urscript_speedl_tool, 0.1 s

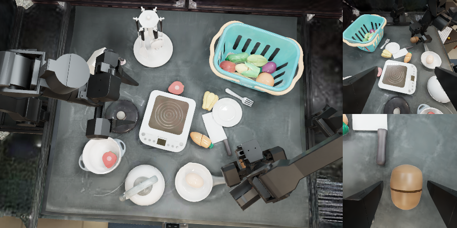R 236 884 35, -5 96 28, 94 -5 33, 67. L -92 612 156, 77 64 -6, -7 0 -100, 86. Camera 908, 0 98 21, 100 0 0

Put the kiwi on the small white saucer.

speedl(in_tool([0.000, 0.000, 0.000, 0.05, 0.00, 0.00]), a=5) # right
rq_move(60) # right
speedl(in_tool([0.000, 0.000, 0.000, 0.00, 0.00, 0.00]), a=5) # left
rq_move(0) # left
